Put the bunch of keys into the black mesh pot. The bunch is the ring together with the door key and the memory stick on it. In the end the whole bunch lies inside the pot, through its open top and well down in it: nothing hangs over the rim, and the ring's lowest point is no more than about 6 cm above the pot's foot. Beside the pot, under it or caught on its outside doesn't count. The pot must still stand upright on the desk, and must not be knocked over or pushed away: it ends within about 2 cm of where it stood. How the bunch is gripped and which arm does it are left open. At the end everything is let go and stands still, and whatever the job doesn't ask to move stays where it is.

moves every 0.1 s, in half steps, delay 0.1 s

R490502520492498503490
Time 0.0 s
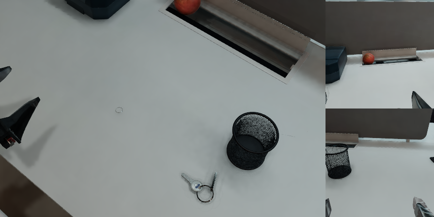C560 R546650263550513585586500449088 L437638347572493569569504428088

R480502540483494508490
R474494555482494509483
R474486562483494508488
R480490553488496507494
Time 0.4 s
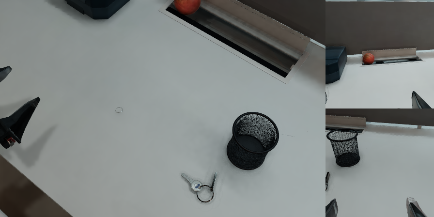C560 R541654269545527585589498454074 L437638347572493569569504428088

R480494553486496508489
R473502560481494512489
R475500554484494509494
R474506552483496510489
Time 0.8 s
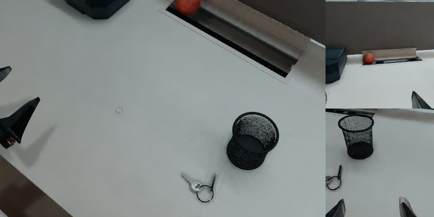C560 R535655281537543582591497460058 L437638347572493569569504428088

R470516557478494511489
R473514548481494512494
R475520546481494512488
R474522549478494511489
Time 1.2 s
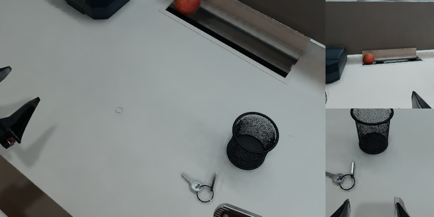C560 R530659291531557576593498464046 L437638347572493569569504428088

R473522548480492513494
R483512528489496508500
R490512520490496507489
R494514522489496506489
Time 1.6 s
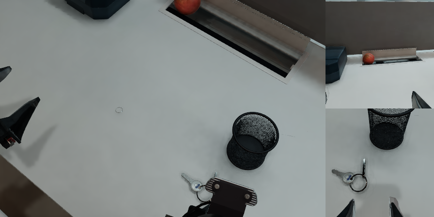C560 R527663298525567570595499468035 L437638347572493569569504428088

R494514525492496506494
R494512519494496505500
R496508515494498505500
R498504514495498504500
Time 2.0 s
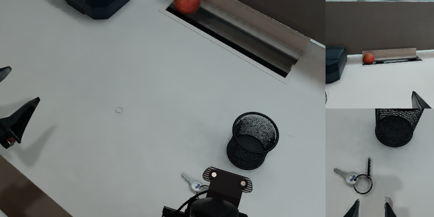C560 R525666301521571567595500470027 L437638347572493569569504428088

R497506512495498504500
R497506512495498504500
R497506512494496502500
R499502508
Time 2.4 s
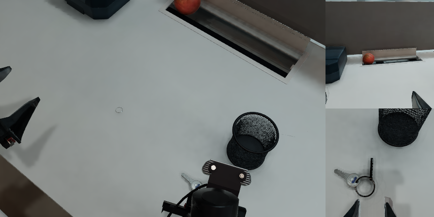C560 R525668304519574564596501471027 L437638347572493569569504428088

R498498504
R500496503
R500496503
R500496503
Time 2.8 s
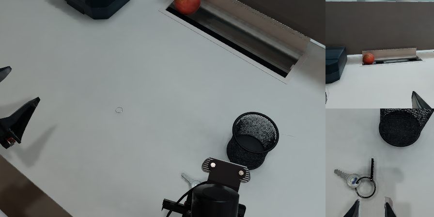C560 R525669305518575563596501472027 L437638347572493569569504428088

R500496503
hold
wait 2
R504506522496502501500
R506514545490502503500
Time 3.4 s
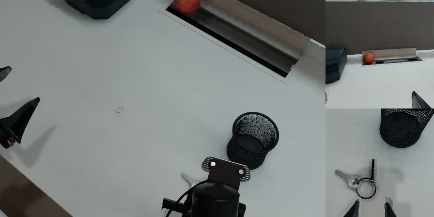C560 R525668306518576563596501472027 L437638347572493569569504428088

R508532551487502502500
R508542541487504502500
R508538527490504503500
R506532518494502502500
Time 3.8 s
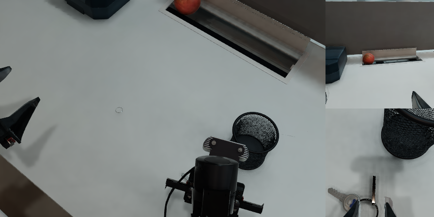C560 R526674314517581557596500471027 L437638347572493569569504428088

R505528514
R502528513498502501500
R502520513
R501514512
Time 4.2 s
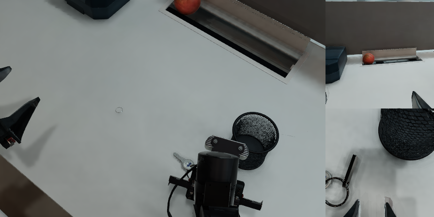C560 R528680316517583553595499470027 L437638347572493569569504428088

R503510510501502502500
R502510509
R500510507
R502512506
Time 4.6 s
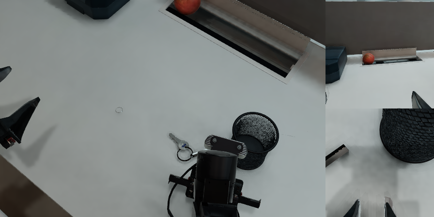C560 R528683318517583553595499470027 L437638347572493569569504428088

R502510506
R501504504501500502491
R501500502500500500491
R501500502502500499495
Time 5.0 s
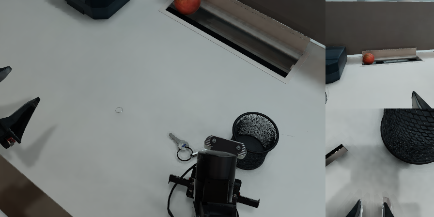C560 R528685318517583553595500470021 L437638347572493569569504428088

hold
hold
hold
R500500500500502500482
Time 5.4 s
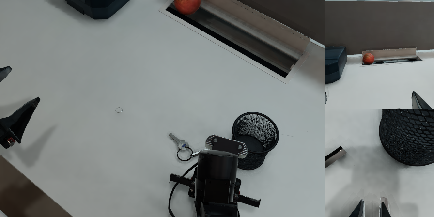C560 R528685319517583554595500470019 L437638347572493569569504428088

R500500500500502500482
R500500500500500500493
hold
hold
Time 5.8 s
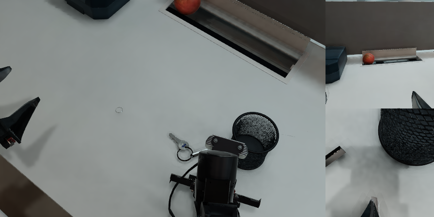C560 R528685319517583553595500470000 L437638347572493569569504428088

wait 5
R497490500498510501514
R496480498498520501508
R490466500498532501510
R487458502497540502500
R483458508497544502510
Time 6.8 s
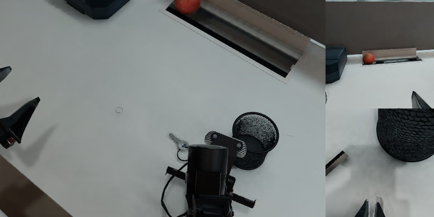C560 R526681319523584550591500458011 L437638347572493569569504428088

R483464508497546502507
R480476507494546502511
R479476508492548503508
R479478508494548502500
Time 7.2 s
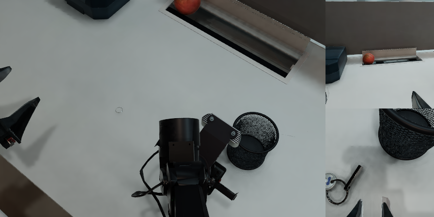C560 R522674323532584543579502438022 L437638347572493569569504428088

R479478508493548500500
R482482506493544500500
R487486502494538499500
R492488499493532498500
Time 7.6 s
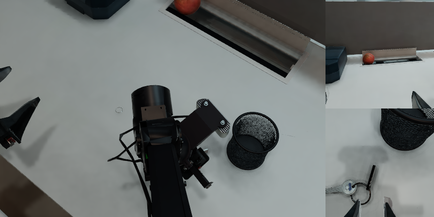C560 R516670328541586530557502418026 L437638347572493569569504428088

R498492494495520496500
R500492493495516496500
R499492498496516498500
R498492501498516497500
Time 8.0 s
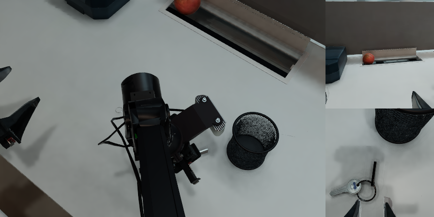C560 R514668329543587523546501411026 L437638347572493569569504428088

R496492498495516496500
R497490500495516496500
R498492497495514496500
R502494493496510495500
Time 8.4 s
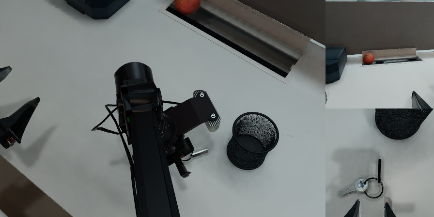C560 R511667332544588519537501407026 L437638347572493569569504428088

R506496491496504495500
R508496491498502494500
R508496494498502494500
R508494494
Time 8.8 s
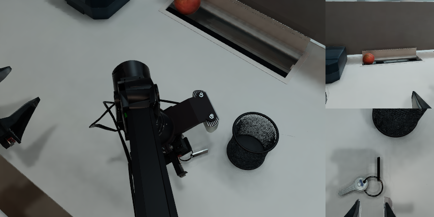C560 R511667331545588517535500406026 L437638347572493569569504428088

R508494494
R506496495
R503498498
hold
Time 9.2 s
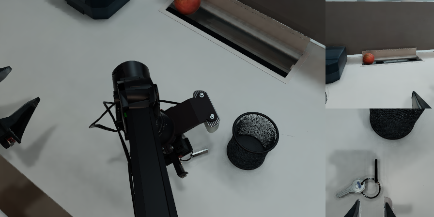C560 R512667331547587516534499406026 L437638347572493569569504428088

hold
hold
R514516505
R528532511500498500500
R535548514
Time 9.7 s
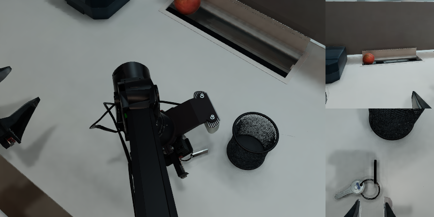C560 R513668331547587516534498406026 L437638347572493569569504428088

R535550516501496502500
R522542513
R508536511
R503534508
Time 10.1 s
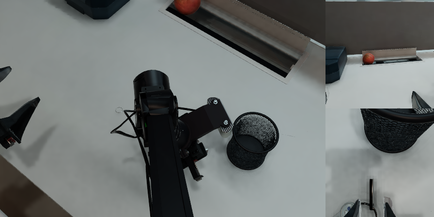C560 R519676332548586516535498406026 L437638347572493569569504428088

R505534506
R504530505
R504524505
R501522504
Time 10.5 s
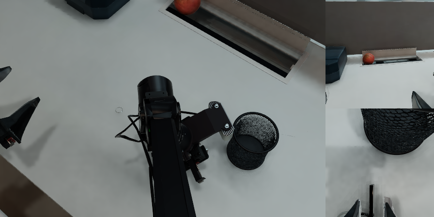C560 R521681333548586516535498406026 L437638347572493569569504428088

R502518503
R501520502
R501520502
R500518503
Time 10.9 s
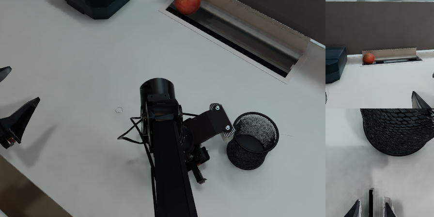C560 R521683334548586517535499406026 L437638347572493569569504428088

R498514501500496503492
R498510501500496503492
R497506502500498503495
R497502502
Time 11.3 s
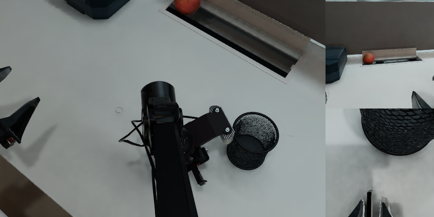C560 R522685333548586516536498407019 L437638347572493569569504428088

hold
hold
R498502501500500503482
R500502500500500503482
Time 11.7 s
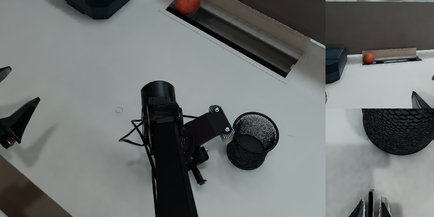C560 R521685334547587517536498407013 L437638347572493569569504428088

R500500500500500500493
R500500500500500500495
R498500501500500500495
R500500500500500500495
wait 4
R500474500499498498495
R500446500
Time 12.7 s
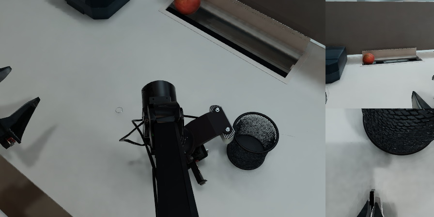C560 R521685334547587517536499407006 L437638347572493569569504428088

R507410500493488490495
R513384498488478484495
R526372495486474478495
R535376494485474476495
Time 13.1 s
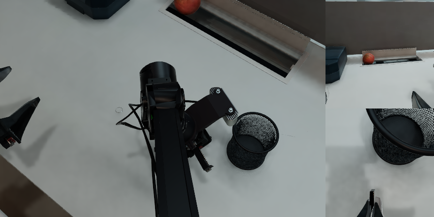C560 R522670335549586517544493410006 L437638347572493569569504428088

R554388492483474478495
R570398490482474476495
R580430490482476479495
R578454491483480480495
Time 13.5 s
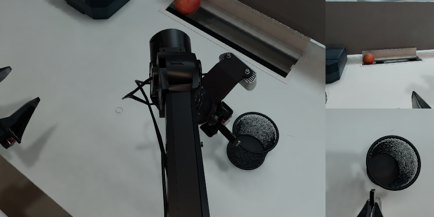C560 R529650336554581520556483419006 L437638347572493569569504428088

R568466497486482485495
R544470499493488488495
R537480500494490489495
R537486502497490490495
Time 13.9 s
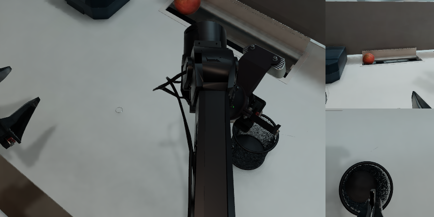C560 R543645334559579518562470428006 L437638347572493569569504428088

R541484502500492490495
R538482501501494492495
R530482503501494492495
R522484503501496492495
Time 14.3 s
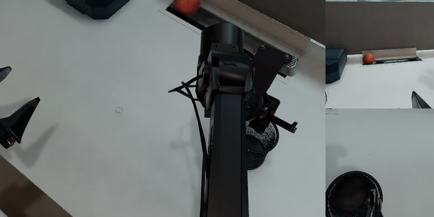C560 R549645334561577519565466432006 L437638347572493569569504428088

R520484503502496493495
R522484499502498493495
R520484500501498494495
R521484502501498494495
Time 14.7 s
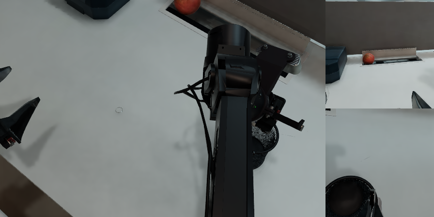C560 R551644335561576520567464435006 L437638347572493569569504428088

R516486501
R508490501
R506490501
R501490502
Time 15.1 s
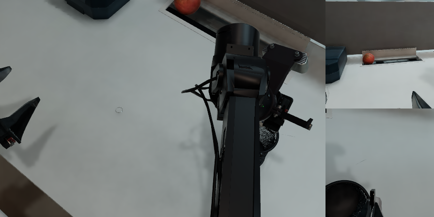C560 R554644334562576520567463435006 L437638347572493569569504428088

R501490502
R501490502
R503492500
R503492500
R503494500
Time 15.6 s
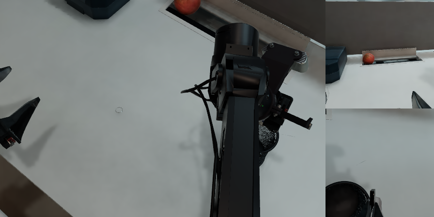C560 R554643335563575521566462435006 L437638347572493569569504428088

hold
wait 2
R496524501498500501495
R491550502492500503495
R487568502488500504495
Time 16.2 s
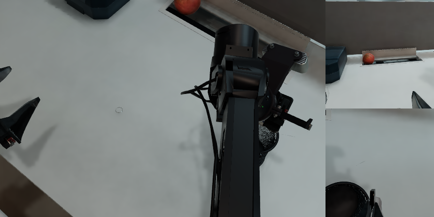C560 R554644334563575520566462435006 L437638347572493569569504428088

R485572504488500504495
R487570502488500504495
R492546503494500505495
R494538502495500504495
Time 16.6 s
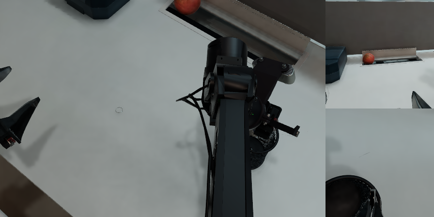C560 R552654334562577515567459438006 L437638347572493569569504428088

R494540502495500504495
R493544500494500505495
R493540500494500505495
R493534500495500504495
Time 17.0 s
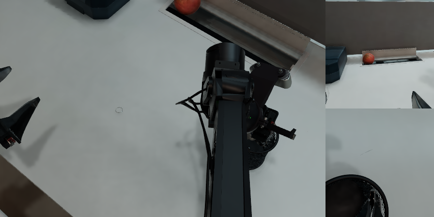C560 R552659335562577514567458439006 L437638347572493569569504428088

R494534499495500504495
R494534499495500504495
R493534500495500504495
R494530499495500504495
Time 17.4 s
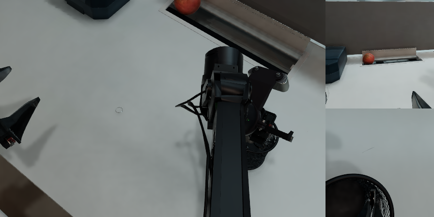C560 R552662335562578513567457439006 L437638347572493569569504428088

R494524499495500504495
R494520499
R494518499
R494514499
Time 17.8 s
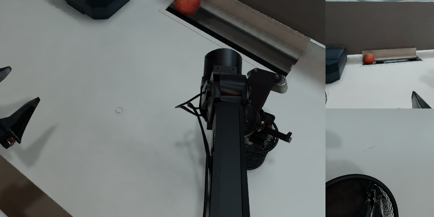C560 R552663335562578512567456440006 L437638347572493569569504428088

R493514498
R495512496
R496508498
R499506498
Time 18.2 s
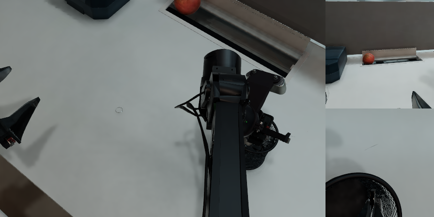C560 R551664335561579512567457440006 L437638347572493569569504428088

R499504498
hold
hold
hold
R500500500500500500514
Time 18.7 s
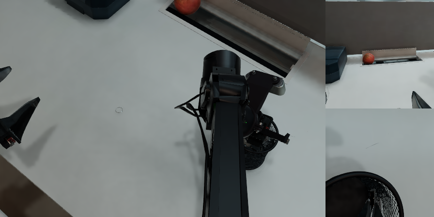C560 R551665335560579511567457440006 L437638347572493569569504428088

R500500500500500500510
R500500500500500500507
hold
hold
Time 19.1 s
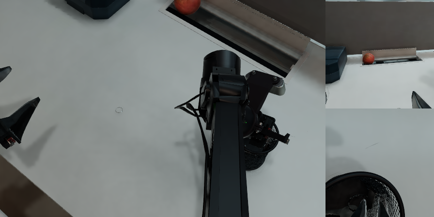C560 R551665335560579511567457440016 L437638347572493569569504428088

hold
R501474502509500498500
R501450502519500496500
R500410503525500494500
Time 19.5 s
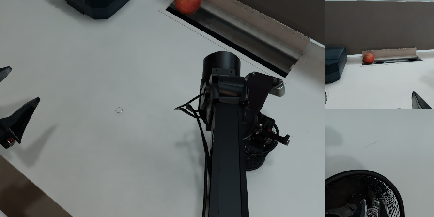C560 R551664334560579512567457440016 L437638347572493569569504428088

R501384504527500492500
R501390494515500494538
R501404484505502496538
R500432480500502497540
